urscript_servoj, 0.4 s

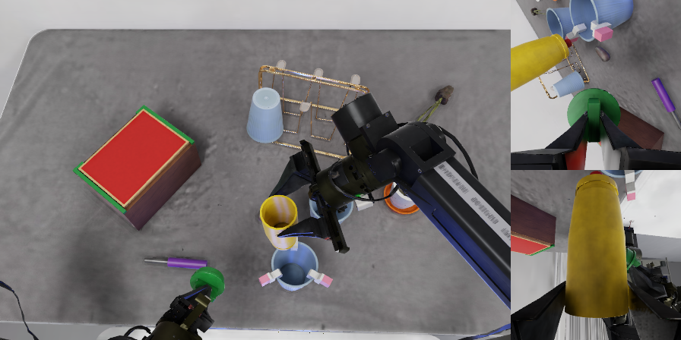R joints 32 89 87 -66 -48 118, 220 -21 266, -22 76 -61, -97 -24 4, 55. L joints -100 61 53 -65 -55 41, 111 92 215, 75 -31 -58, -38 51 -77, 11. Camera 1 -6 864, 44 3 -90, 2 -100 -3
servoj([0.5613, 1.5468, 1.5268, -1.1556, -0.8438, 2.0670]) # right
rq_move(106) # right
servoj([-1.7479, 1.0601, 0.9295, -1.1356, -0.9547, 0.7121]) # left
rq_move(226) # left

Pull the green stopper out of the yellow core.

servoj([0.5005, 1.3455, 1.3386, -1.0938, -0.9235, 2.0911]) # right
rq_move(217) # right
rq_move(255) # left
